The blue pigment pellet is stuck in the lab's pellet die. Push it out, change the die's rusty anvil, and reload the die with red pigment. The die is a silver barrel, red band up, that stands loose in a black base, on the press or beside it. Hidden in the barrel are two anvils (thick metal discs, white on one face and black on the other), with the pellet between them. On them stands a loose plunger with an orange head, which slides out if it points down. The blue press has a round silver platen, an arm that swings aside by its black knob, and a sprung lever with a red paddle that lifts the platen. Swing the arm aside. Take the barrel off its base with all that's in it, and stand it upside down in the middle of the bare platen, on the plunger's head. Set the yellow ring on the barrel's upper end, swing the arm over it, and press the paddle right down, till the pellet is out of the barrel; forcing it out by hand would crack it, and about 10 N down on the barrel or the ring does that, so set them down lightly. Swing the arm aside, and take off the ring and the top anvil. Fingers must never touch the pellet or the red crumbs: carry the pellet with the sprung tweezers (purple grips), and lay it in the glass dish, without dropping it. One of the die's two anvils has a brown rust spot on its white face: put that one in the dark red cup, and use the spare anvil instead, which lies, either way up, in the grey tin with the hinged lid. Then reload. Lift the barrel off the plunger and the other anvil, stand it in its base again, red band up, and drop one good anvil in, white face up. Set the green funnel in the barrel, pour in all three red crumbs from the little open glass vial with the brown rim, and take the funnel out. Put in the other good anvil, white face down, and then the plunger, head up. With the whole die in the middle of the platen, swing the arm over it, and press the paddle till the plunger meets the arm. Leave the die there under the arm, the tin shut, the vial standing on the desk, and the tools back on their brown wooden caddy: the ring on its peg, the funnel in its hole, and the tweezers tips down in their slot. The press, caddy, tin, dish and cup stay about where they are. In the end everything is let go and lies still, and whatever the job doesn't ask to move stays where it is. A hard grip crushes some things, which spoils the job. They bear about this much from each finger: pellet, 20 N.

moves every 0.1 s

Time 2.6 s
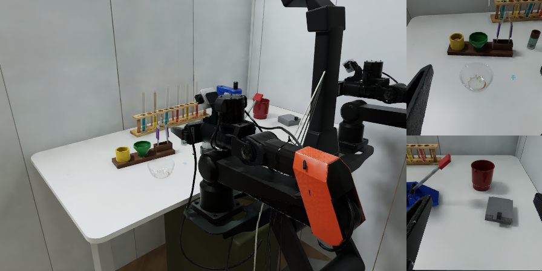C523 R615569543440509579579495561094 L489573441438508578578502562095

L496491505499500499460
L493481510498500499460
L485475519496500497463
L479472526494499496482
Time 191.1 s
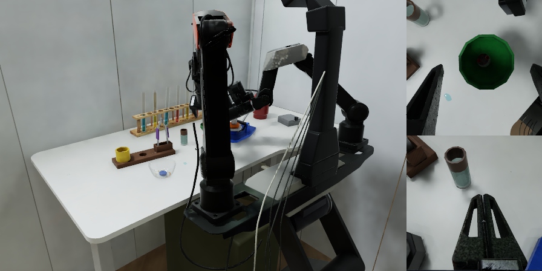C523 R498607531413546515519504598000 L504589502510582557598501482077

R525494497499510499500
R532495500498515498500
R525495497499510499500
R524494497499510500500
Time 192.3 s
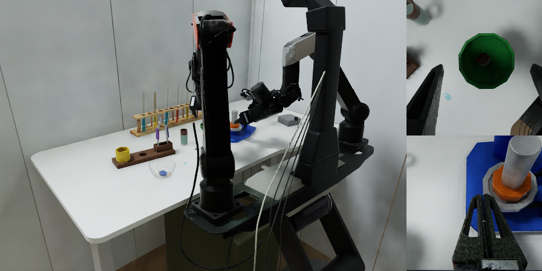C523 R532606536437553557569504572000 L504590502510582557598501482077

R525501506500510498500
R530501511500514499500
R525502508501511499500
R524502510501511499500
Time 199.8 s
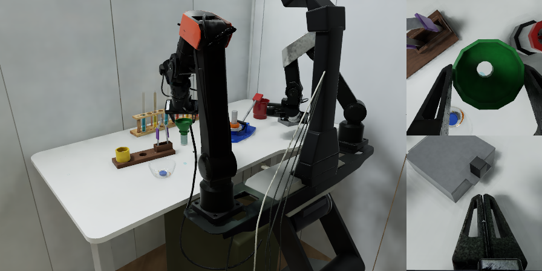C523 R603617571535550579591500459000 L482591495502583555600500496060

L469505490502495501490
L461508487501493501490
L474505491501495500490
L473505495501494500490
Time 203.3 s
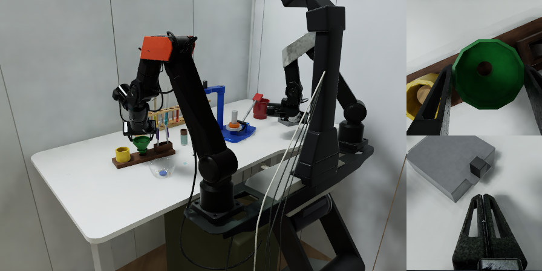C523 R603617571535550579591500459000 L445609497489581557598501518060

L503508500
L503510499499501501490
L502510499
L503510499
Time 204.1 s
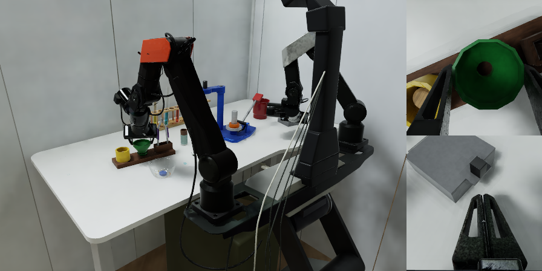C523 R603617571535550579591500459000 L445612496488581557598502518060

L501505500
L501503500
L501502500
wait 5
R501504503
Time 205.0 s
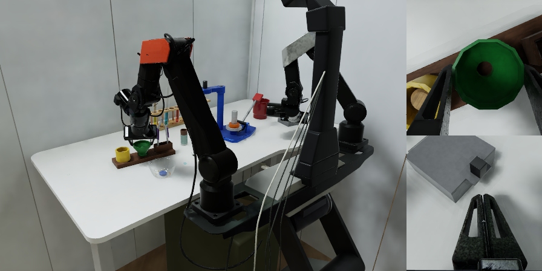C523 R603617571535550579591500459000 L445613496488581557598502517060

R503508506
R505512510
R506514512
R507512511
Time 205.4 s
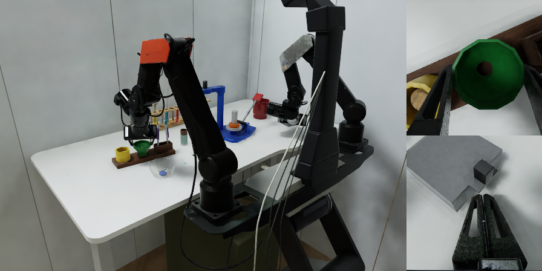C523 R603620575535550580592501460000 L445613496488581557598502517060

R507510509
R505506507
R504504505
R502502503
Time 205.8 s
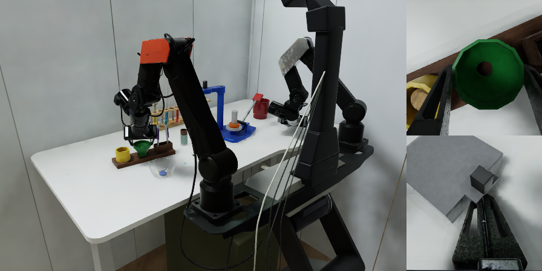C523 R605623578535550579591500459000 L445613496488581557598502517060

R502501501
R499497500
R497493500500499501500
R496487501
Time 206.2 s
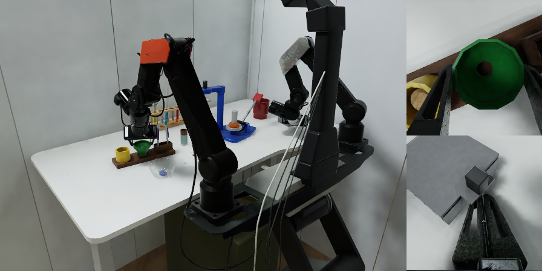C523 R606622578536550579591499459000 L445613496488581557598502517060

R497484501
R497480503
R496477506500500500500
R494473510
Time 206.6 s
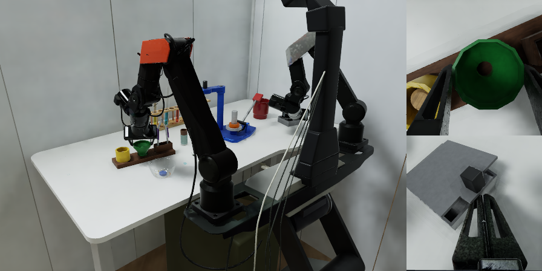C523 R606615579536550579591498460000 L445613496488581557598502517060

R492472513
R491473516
R490475517
R489478520
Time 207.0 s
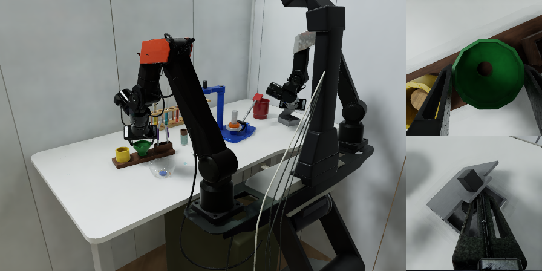C523 R603606585536550579591498460000 L445613496488581557598502517060

R488480522
R488485523
R489490521
R491494517
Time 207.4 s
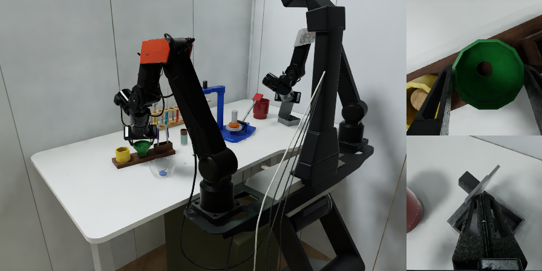C523 R599601593535550579591500459000 L445613496488581557598502517060

R493497514
R494499511
R495499510
R495499509
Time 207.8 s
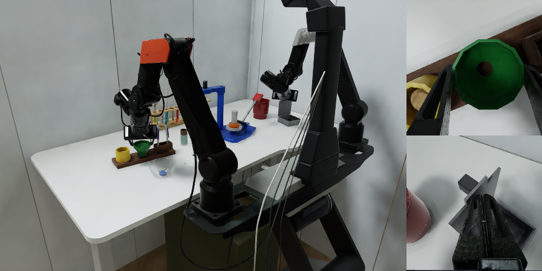C523 R597600597535550579591500459000 L445613496488581557598502517060

R496499507
R496499507
R496500507
R496500507
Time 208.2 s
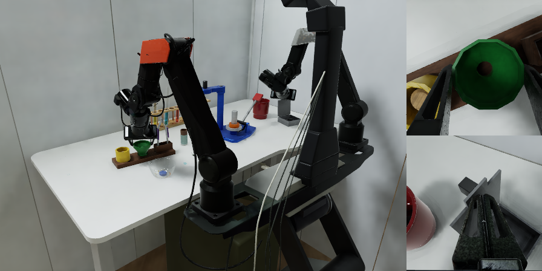C523 R596600599536550579591500459000 L445613496488581557598502517060

R497500504
R498500502
hold
hold
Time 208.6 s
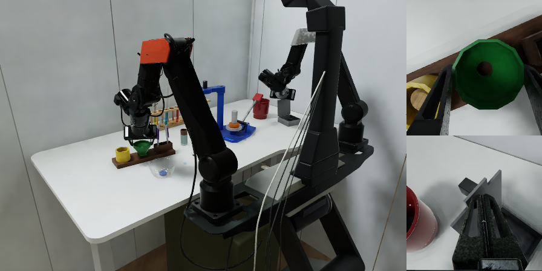C523 R595600600536550579591500459000 L445613496488581557598502517059

R496499495 L500500500500500500517
R493499489 L500500500500500500517
R493502484496497502500 L500500500501500500511
R495504482493495502500
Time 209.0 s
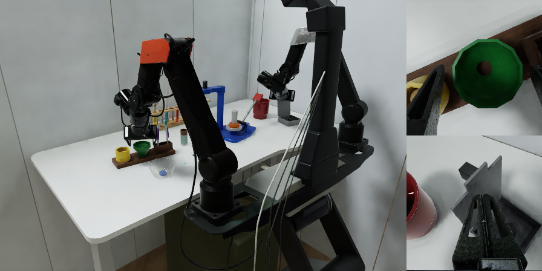C523 R594601596534553578592499461000 L445613496488581557598502517075

R502507486490494503538 L499490498
R507511488488492504538 L497479496501499501500
R511513491487492504527 L498472496
R512512492488494504508 L496470498502499502500
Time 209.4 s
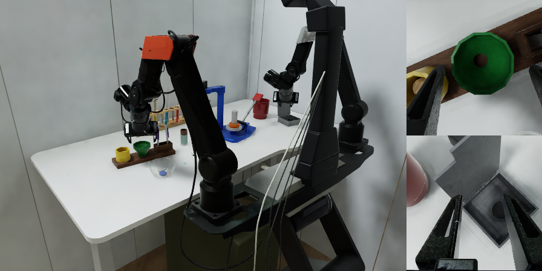C523 R595606591522568570596498472036 L446608495489582556598501518075

R509507495493497503500 L497479498
R508506496494497503500 L497489500
R506507496493496503500 L498495500
R507506497494497502500 L499498500
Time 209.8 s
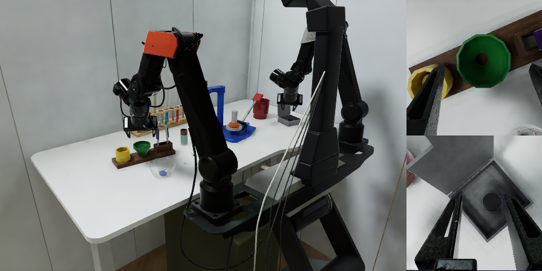C523 R598610589516576563597498478037 L446605494488581557598502518075

R506504497496497502500
R504502498497498501500
R504502498497499501500
R503504498496498502500
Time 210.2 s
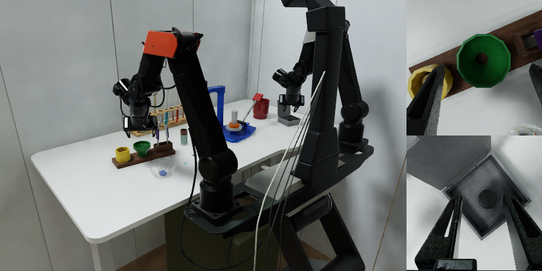C523 R599612589512580559598499481037 L446604494488581557598502518075

R504504497496497502500
R504503497497498501500
R502500499
hold
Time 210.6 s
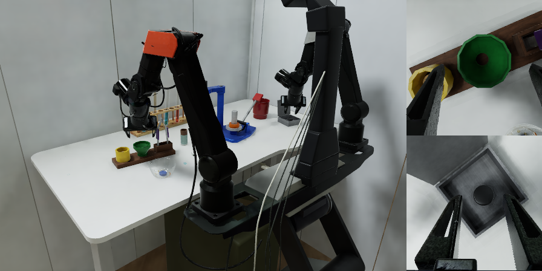C523 R600613588510582556598499483037 L446604494488581557598502518075

hold
hold
R501504501
R501510501
R502514501
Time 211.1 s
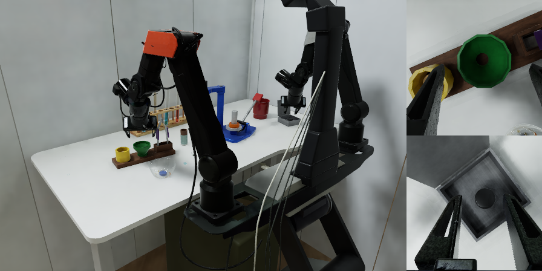C523 R600615589509581557599501483037 L446604494488581557598502518075

R502515500
R502512500
R502509500
R502508500
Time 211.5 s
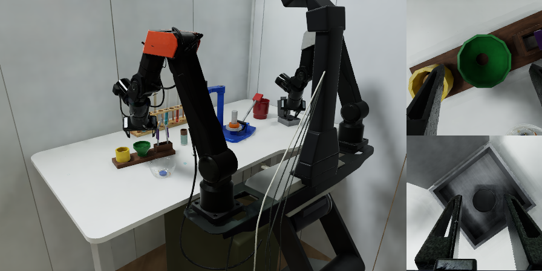C523 R601618589509581557599501483037 L446604494488581557598502518075

R502509500
R501509500
R501508499
R501506499
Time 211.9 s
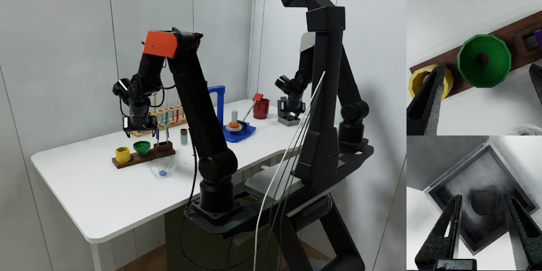C523 R601621589510582557599500483037 L446604494488581557598502518075

R501504499
R501503499
R500502500499500500494
R500502500499500500494
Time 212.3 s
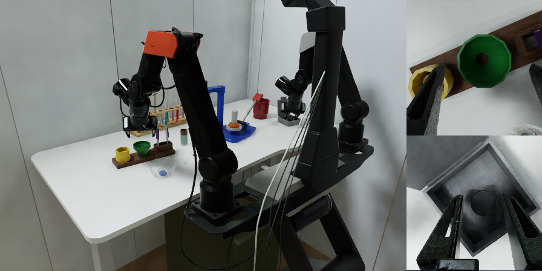C523 R601621589509582557599501483034 L446604494488581557598502518075

R500501500500500499489
R501502499499500499489
R500501499499500500489
R500500500500500500489
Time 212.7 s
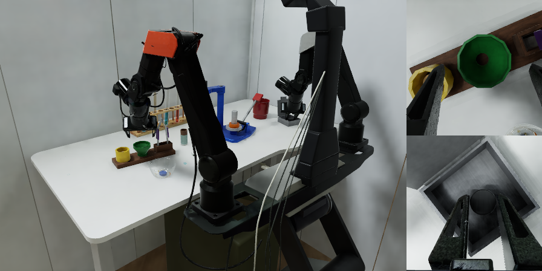C523 R601622589510582556599500483023 L446604494488581557598502518075

R500500500500500500489
R500500500500500500494
R500500500500500500494
R500500500500500500494
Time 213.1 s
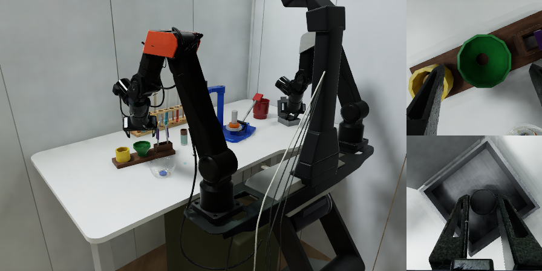C523 R601622589510582556599500483023 L446604494488581557598502518075

R500500500500500500504
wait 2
R499495501
R499489502
R494480498501497500500
R488471496502495502500
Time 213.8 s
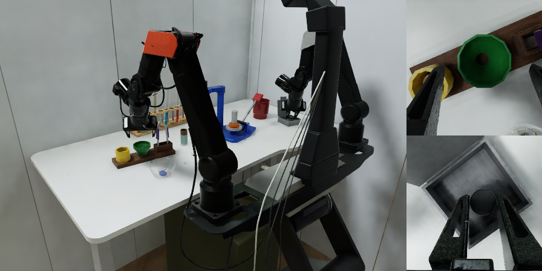C523 R602619588511583555599498484023 L446604494488581557598502518075

R477469487502489502500
R469469481502485501500
R467476478501484501500
R468481479501485501500
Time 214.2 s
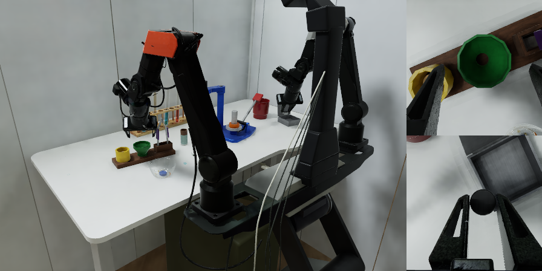C523 R591609580500583556600498503023 L446604494488581557598502518075

R472485480501487501500
R471487479501487501500
R469489478501487501500
R468490477500487501500
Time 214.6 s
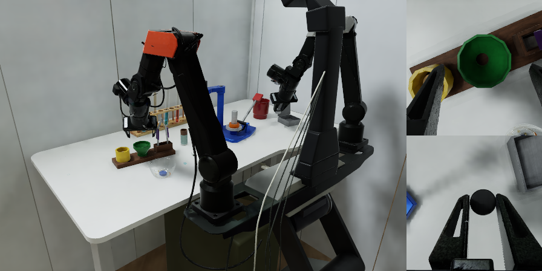C523 R582605573491583555598498518023 L446604494488581557598502518075

R468491477500487501500
R468492477501487501500
R469493476501487500500
R469494475500487500500
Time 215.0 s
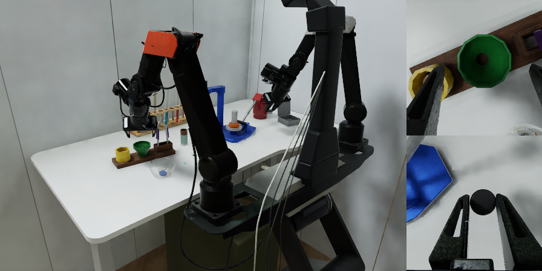C523 R569602562480583552593498537023 L446604494488581557598502518075

R469494475500487500500
R469494475500487501500
R480496484500492501500
R480497484500492501500
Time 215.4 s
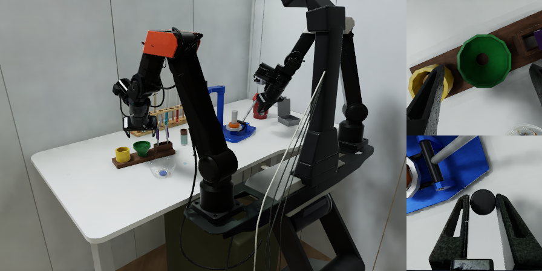C523 R559601554473583549587499550023 L446604494488581557598502518075

R475496479500490500500
R469494474499487500500
R468494473499487501500
R469494474500488502500
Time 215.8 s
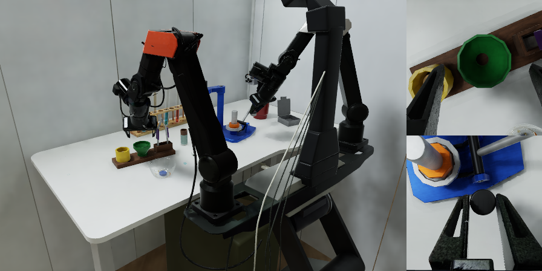C523 R548599545466583544578499563023 L446604494488581557598502518075

R470495473500487501500
R470495473500487500500
R469494473500487501500
R469494472499487501500
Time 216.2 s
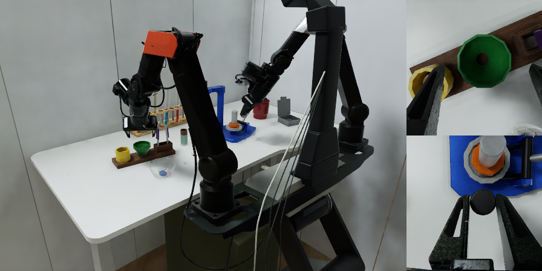C523 R537597535459583537565499576023 L446604494488581557598502518075

R470494472499488501500
R470495473500488501500
R470495473500488501500
R470497472500488501500
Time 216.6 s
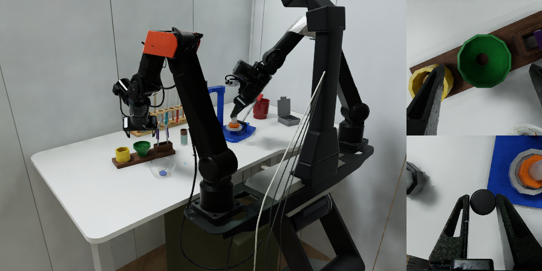C523 R526596525453583530552499586023 L446604494488581557598502518075

R470497472500487502500
R471498472499487501500
R471499472499488501500
R471500473500488502500
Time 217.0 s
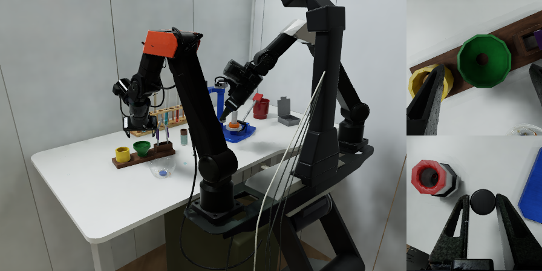C523 R516595516448583521538499593023 L446604494488581557598502518075

R474502475500489501500
R482502482500493501500
R485502486500494501500
R487503487500494501500
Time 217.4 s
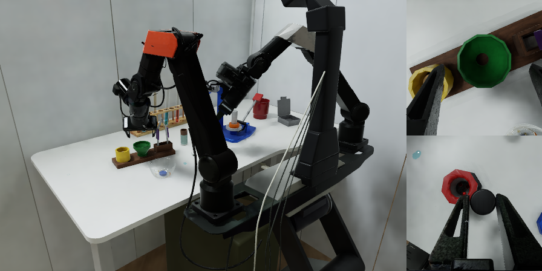C523 R508597508445582515525499597023 L446604494488581557598502518075

R488503488499495501500
R491504490499496500500
R492502492500496501500
R493501493500497501500
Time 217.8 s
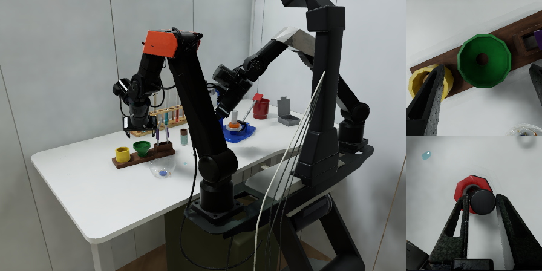C523 R505598505445583512520499598023 L446604494488581557598502518075

R495500494
R495501495500498501500
R495503495
R495505495500498501500
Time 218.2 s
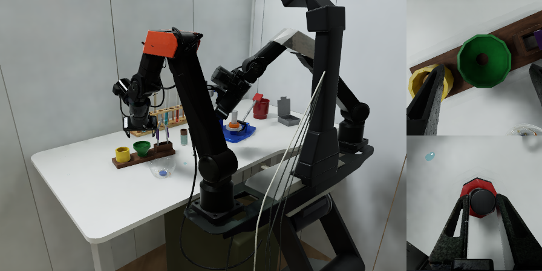C523 R504600504444582511518499598023 L446604494488581557598502518075

R496503496
R498500498
R499499498
R499498499
R499498499
R499498498
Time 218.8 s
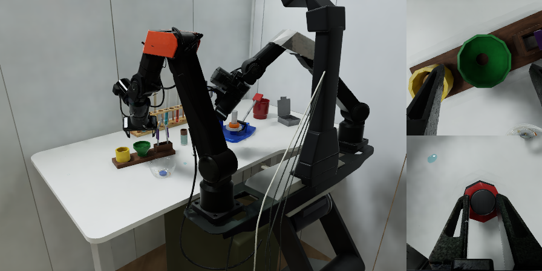C523 R503600503444582510517499598023 L446604494488581557598502518075

R499498499
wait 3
R501500500
R502500500
R503501500
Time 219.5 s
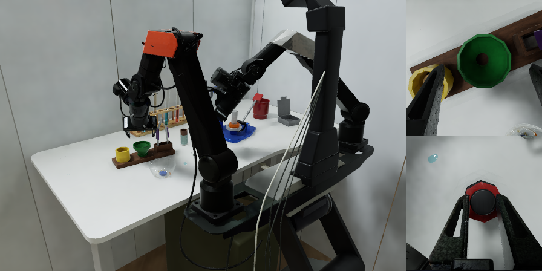C523 R503601503443582510517499599023 L446604494488581557598502518075

R503501500499501500500
hold
hold
hold
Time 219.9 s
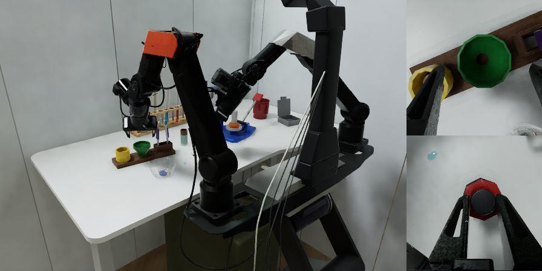C523 R504601503444582510517499599023 L446604494488581557598502518075

hold
hold
hold
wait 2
R500503500
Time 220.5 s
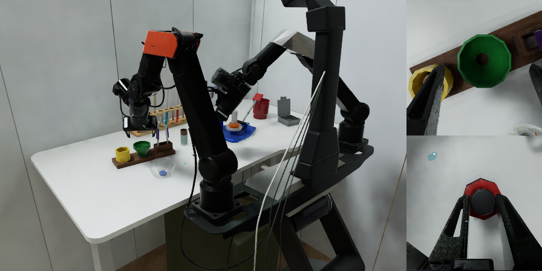C523 R504601503444582510517500598023 L446604494488581557598502518075

R500505500500500499500
R501507501
R500509502
R500510502
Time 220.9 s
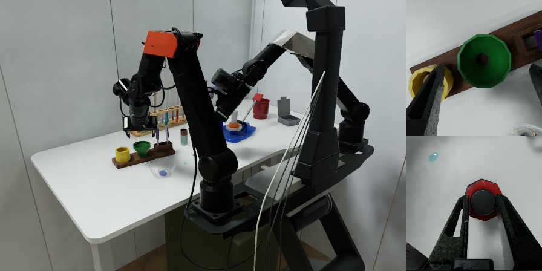C523 R503602502443582510517500599023 L446604494488581557598502518075

R501511502
R501510502
R501508502
R501506502
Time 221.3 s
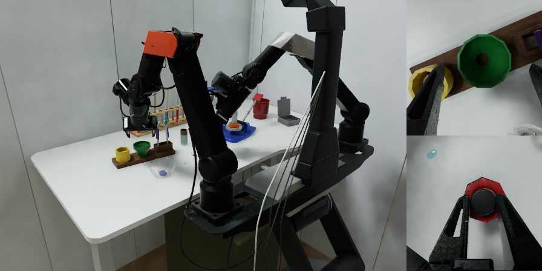C523 R504604502443582509517500599023 L446604494488581557598502518075

R500505502
R500504502
R501504502
R501504501
R500503501
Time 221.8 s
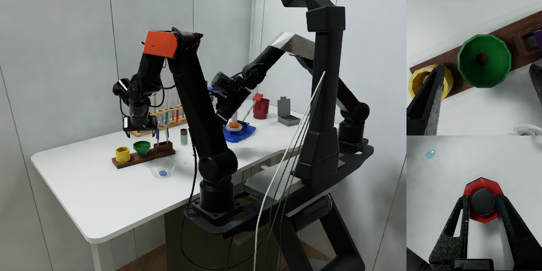C523 R504604503443582510517500598023 L446604494488581557598502518075

R500503501
hold
hold
hold
R500500500501500500515
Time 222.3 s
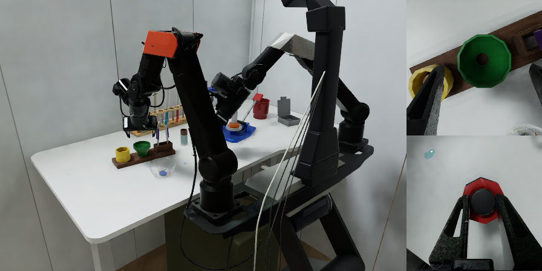C523 R503605503444582510517500598025 L446604494488581557598502518075

R500499500501500500515
R500497500500499500510
R500496500
R500497500
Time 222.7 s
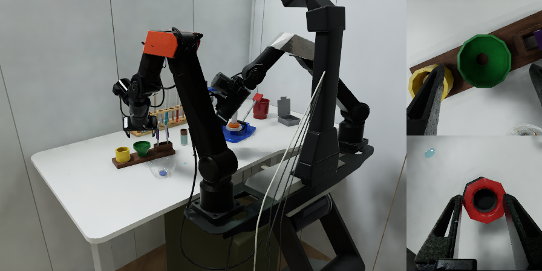C523 R504605503444582509517500599037 L446604494488581557598502518075

R500497501
R500497500
R500497500
R500497500
R500497500
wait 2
R502491499
R503483498
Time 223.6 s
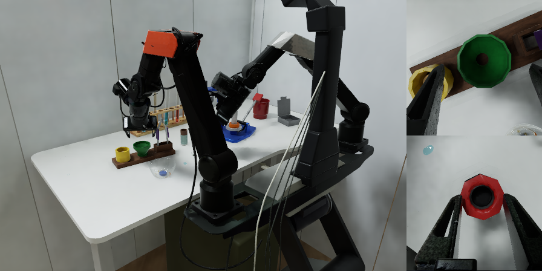C523 R505604503445583510517499599037 L446604494488581557598502518075

R507475503500500504500
R510472508501500506500
R518477517501500507513
R521484522501499509513
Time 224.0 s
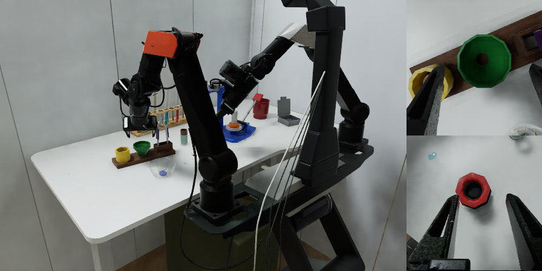C523 R509594506438578510515500599045 L446604494488581557598502518075

R525491529501500509507
R526495530501500509500
R519497522501500507500
R520499522501500506500
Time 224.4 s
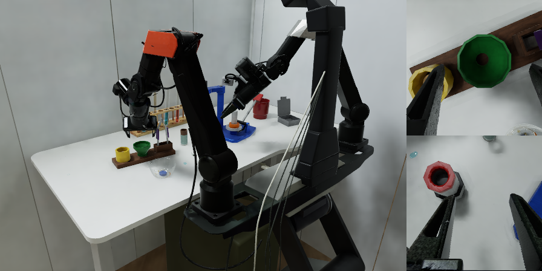C523 R517592516429570510514500599049 L446604494488581557598502518075

R522498525501499508500
R522498525500500507500
R522499526500501507500
R523500527501500508500
